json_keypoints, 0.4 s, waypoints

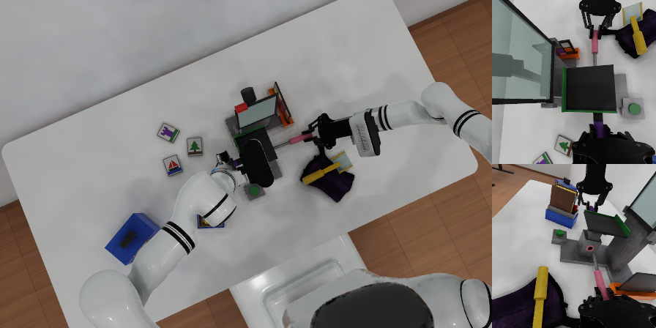R 377 -162 51, 26 71 -65, 95 -7 31, 16. L 388 55 106, 24 -18 -95, -97 6 -25, 17. Camera 275 76 1087, 10 -6 -99, -44 -90 1
{"right": {"points": [345.5, -247.9, 128.9, 360.2, -160.9, 45.6, 393.9, -163.4, 56.5]}, "left": {"points": [359.6, 76.8, 220.0, 370.3, 55.8, 101.0, 406.1, 53.6, 110.3]}}

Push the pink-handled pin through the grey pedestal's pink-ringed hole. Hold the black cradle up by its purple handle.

{"right": {"points": [345.1, -241.0, 128.8, 366.6, -154.4, 48.0, 385.6, -155.6, 54.2]}, "left": {"points": [358.8, 76.9, 219.8, 376.2, 55.4, 102.3, 400.2, 54.0, 108.8]}}
